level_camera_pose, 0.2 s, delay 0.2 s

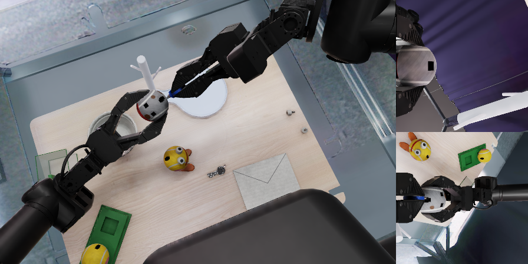R -38 572 238, -71 67 -22, -61 -43 66, 5. L -95 627 226, 78 -30 55, -63 -42 66, 56. Camera 904, 0 97 25, 100 0 0
R491643310429567478439457566005 L476657307578470555437458566056

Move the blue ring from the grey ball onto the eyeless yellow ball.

R491643310429567478439457567000 L475658305577472557436460566040
